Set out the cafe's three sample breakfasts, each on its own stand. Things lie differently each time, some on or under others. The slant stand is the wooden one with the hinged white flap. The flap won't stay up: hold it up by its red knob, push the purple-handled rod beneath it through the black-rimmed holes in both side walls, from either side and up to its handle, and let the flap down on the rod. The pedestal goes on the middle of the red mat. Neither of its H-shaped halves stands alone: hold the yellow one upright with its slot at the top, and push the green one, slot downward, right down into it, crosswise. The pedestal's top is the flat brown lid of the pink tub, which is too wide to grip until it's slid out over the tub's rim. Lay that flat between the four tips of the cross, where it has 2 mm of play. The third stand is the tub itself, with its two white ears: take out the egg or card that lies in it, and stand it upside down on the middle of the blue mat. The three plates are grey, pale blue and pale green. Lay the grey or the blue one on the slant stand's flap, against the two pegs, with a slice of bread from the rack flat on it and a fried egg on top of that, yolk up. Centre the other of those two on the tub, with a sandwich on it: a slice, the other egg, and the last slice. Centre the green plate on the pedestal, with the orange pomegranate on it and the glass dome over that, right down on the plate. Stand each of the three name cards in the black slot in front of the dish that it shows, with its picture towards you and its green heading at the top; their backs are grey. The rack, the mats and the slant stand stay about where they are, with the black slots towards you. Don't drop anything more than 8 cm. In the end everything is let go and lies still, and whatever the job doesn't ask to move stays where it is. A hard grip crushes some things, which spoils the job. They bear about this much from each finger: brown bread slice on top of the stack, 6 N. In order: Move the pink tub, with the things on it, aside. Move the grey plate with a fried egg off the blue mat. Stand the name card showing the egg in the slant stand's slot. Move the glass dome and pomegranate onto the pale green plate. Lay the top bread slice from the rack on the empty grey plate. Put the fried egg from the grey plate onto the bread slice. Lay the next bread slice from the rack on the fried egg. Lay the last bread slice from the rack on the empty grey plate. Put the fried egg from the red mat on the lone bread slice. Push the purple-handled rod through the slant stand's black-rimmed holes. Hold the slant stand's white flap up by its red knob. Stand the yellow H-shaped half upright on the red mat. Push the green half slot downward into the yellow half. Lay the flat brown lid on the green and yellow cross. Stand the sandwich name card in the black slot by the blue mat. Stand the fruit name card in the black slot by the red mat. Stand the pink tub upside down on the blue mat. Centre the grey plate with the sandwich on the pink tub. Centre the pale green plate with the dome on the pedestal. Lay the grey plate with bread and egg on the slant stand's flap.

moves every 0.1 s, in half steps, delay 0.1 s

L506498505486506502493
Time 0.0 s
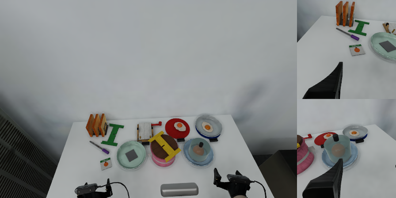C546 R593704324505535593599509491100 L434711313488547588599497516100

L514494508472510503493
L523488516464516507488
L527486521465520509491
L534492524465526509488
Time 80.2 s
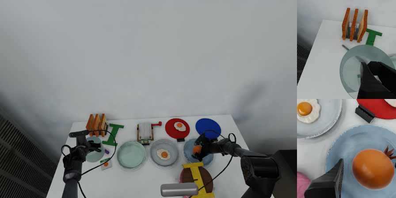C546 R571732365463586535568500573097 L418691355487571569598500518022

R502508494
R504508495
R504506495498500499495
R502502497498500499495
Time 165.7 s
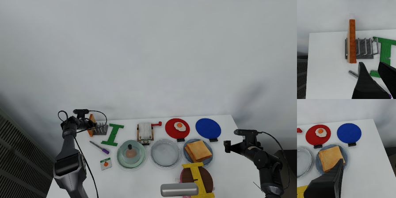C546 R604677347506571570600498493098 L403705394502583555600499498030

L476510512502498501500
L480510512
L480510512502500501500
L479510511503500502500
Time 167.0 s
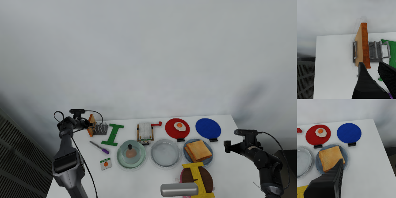C546 R604677347506571570600498493098 L397707396500582557600501498030

hold
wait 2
L503520510
L504540518504498501500
L504550524
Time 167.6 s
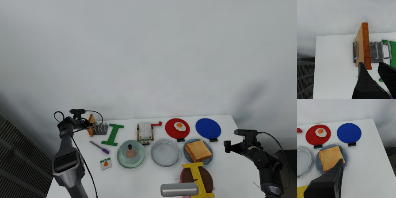C546 R604677347506571570600498493098 L396708397500582558600501499030

L506554522
L511546519
L510536516
L510520510
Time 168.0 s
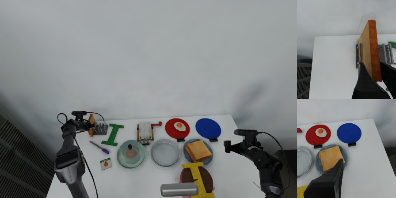C546 R604677347506571570600498493098 L395716401499581559600501501030

L509508507
L509500505
L508498503
L509498502
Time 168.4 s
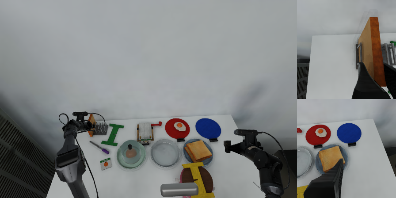C546 R604677347506571570600498493098 L396718401499581558600501500030

L509498502
L507498501500500500495
L504498501500500500495
L503500500500500500495
L500500500500500500495
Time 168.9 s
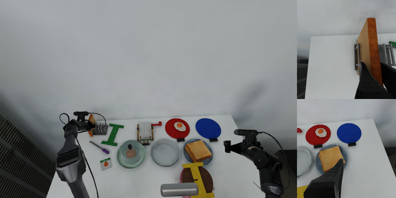C546 R604677347506571570600498493098 L397718402499581559600501500025

L498500499500500500495
hold
hold
hold
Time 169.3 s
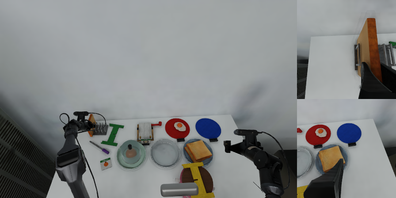C546 R604677347506571570600498493098 L397718402499581559600501500020

hold
L500500500500500500495
L500500500500500500495
L500500500500500500495
L501500498500500500495
L501500498500500500495
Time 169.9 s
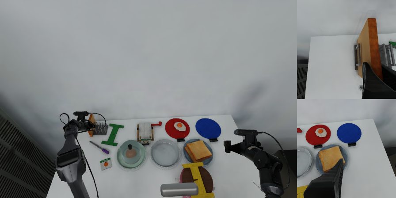C546 R604677347506571570600498493098 L397718402499581559600501500014

hold
hold
hold
hold
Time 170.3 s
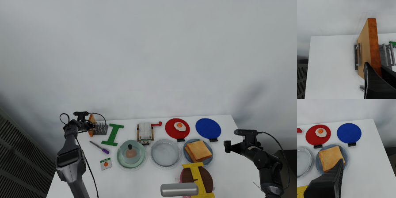C546 R604677347506571570600498493098 L397718402499581559600501500009

hold
L498486499
L498474499
L498448499
L498426499
L500412497
L498408496
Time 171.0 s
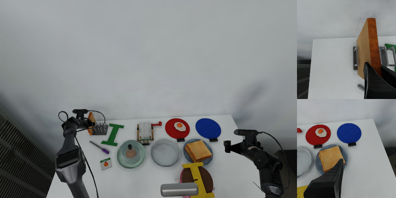C546 R604677347506571570600498493098 L397711402500581559600501499009

L497438495
L497468495
L495490493
L495496493
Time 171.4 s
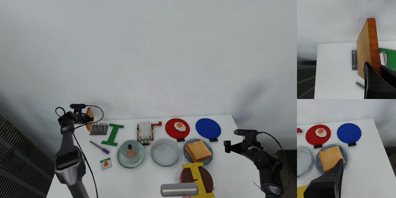C546 R604677347506571570600498493098 L398701403500580560600501499009

L494496495
L495496496
L494496498
L496496499
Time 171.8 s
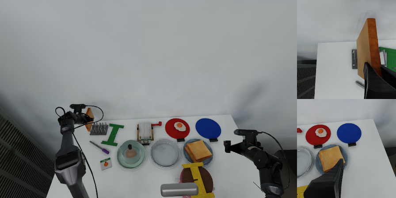C546 R604677347506571570600498493098 L397701402500581559600501499009

hold
hold
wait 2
L525476474504504508500
L551452448509508515500
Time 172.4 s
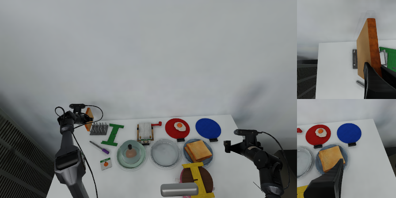C546 R604677347506571570600498493098 L397701401499581558600502499009

L564446441511514521500
L571452451514518524500
L569466457513518523500
L569478460513520523500
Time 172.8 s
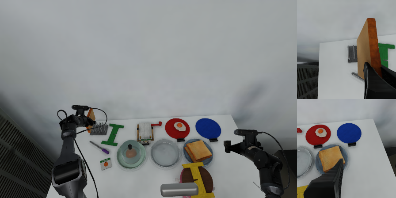C546 R604677347506571570600498493098 L406692392495578563599511494009

L572482460513522523500
L567484466513520523500
L570486466513522523500
L574488467516524522500
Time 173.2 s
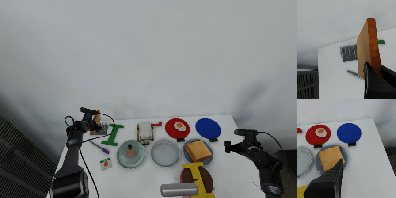C546 R604677347506571570600498493098 L418688385494573568596522484009

L565492472514522521500
L567494473514524521500
L571494471516526522500
L562496475514524518500
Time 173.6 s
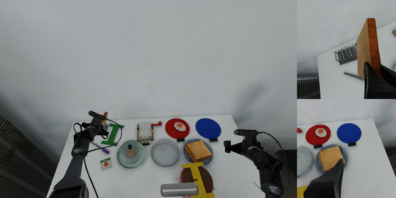C546 R604677347506571570600498493098 L429686379496567574591533474009

L565498475516526518500
L571500474518528519500
L560500478515522517500
L564500479516524515500
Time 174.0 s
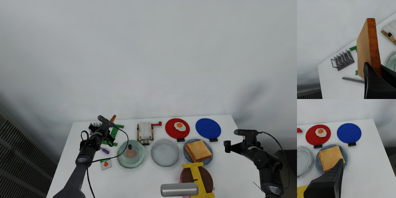C546 R604677347506571570600498493098 L440685374501561579582544464009

L571502477516528518500
L560502481513524513500
L564504479515526514500
L571506477518528516500
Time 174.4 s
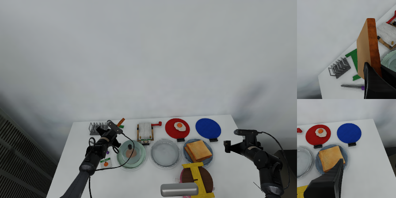C546 R604677347506571570600498493098 L450685371508556582573553457009

L560506481515524514500
L563508481515526514500
L573508478516528512500
L563508481513524510500
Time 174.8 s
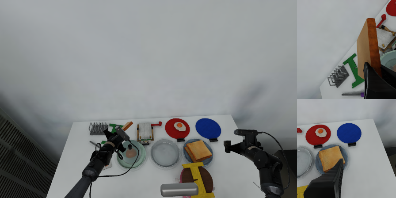C546 R604677347506571570600498493098 L460686367516551584562561451009

L566510480514526511500
L573514478517528514500
L563512481514524511500
L565516482514524511500
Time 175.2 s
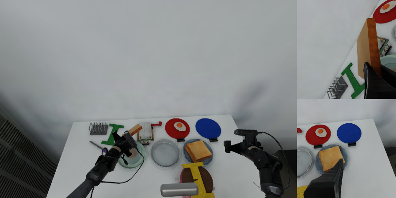C546 R604677347506571570600498493098 L471688364527546585550569447009

L570522481511526511500
L564526484510524510500
L566534483509526512500
L574538484510528513500
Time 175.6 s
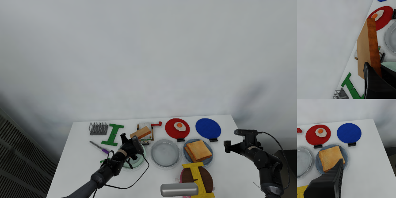C546 R604677347506571570600498493098 L482689361536542583539574446009

L571538484509526512500
L572544485509526512500
L574548487509526515500
L575550485509528515500
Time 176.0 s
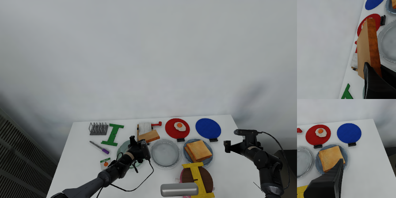C546 R604677347506571570600498493098 L493694359545541579527579444009

L573556488509526515500
L572560493507524513500
L566556496506522512500
L550538498505516509500
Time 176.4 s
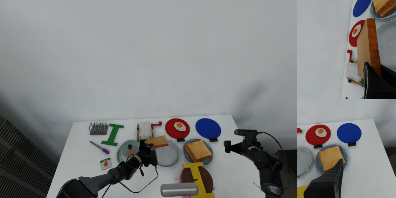C546 R604677347506571570600498493098 L504703357552543574512582444009

L539534502505512507500
L533534503503510505500
L530534503502508504500
L526532503502508504500
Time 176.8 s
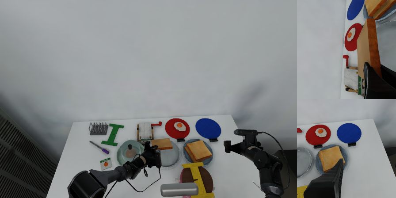C546 R604677347506571570600498493098 L509709358555544571506582444009

L523526503502508504500
L522522502502506504500
L520520500502506504500
L517520501503506502500
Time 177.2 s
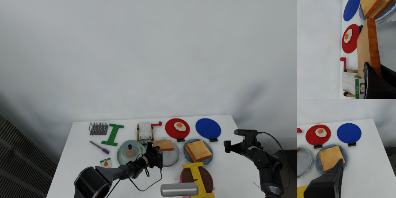C546 R604677347506571570600498493098 L512713358556546569503582443009

L516520500
L514518501
L513512500
L511508499
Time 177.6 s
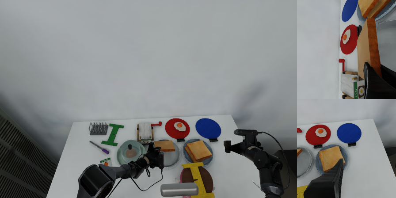C546 R604677347506571570600498493098 L513715359556546569502582443009

L510506497
L508506496
L508506496
L507506498
